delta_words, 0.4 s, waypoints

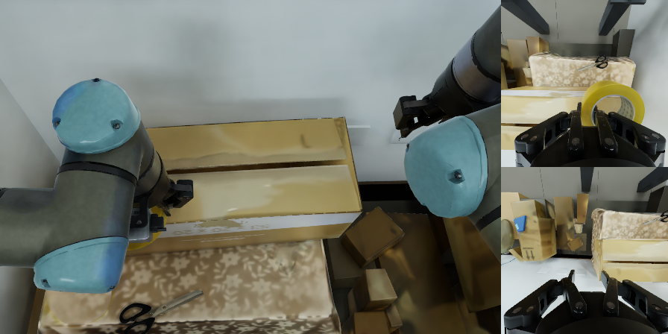R 271 526 400, -3 97 26, -100 0 -8, 60. L -151 617 308, -2 98 18, -100 0 -9, 24. Camera 905, 0 85 53, 100 0 0

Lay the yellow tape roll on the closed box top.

R right 0 tipaway 0 open 1 L right 112 down 1 away 89 tipaway 3 close 24
